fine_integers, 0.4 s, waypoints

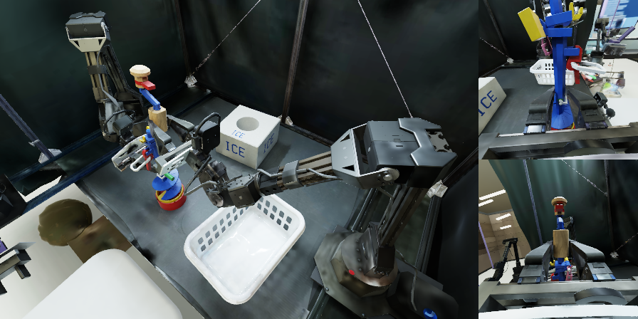R -132 43 338, 7 89 44, 99 0 -16, 29. L -144 87 162, 3 -100 -6, -100 -3 1, 18. Camera -345 -354 654, 54 42 -73, 62 -79 0
-13164,4299,33843,-9614,-7357,-13005,2949,-14398,8740,16219,12845,-12286,11953,1815

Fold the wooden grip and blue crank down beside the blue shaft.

-10751,4335,33942,-11429,-4787,-10953,0,-14398,8740,16219,12832,-12286,11958,0
